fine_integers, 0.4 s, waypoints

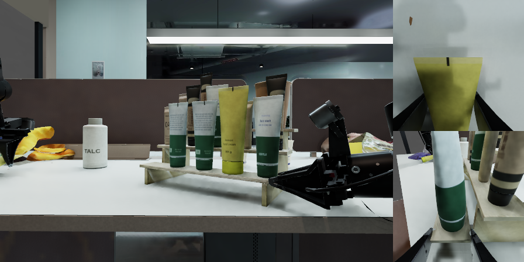R 317 -134 39, 54 83 -17, 84 -55 -1, 49. L 514 497 35, 27 1 -96, 0 -100 -1, 52. Camera -38 -5 116, 100 2 0, 2 -100 0
31717,-13436,3902,-17781,-9526,-14938,4883,51425,49657,3533,-31032,-6,-4305,5228

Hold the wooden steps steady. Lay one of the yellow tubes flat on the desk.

31717,-13436,3902,-17781,-9526,-14938,4167,51252,49466,2412,-31182,130,-3917,4561
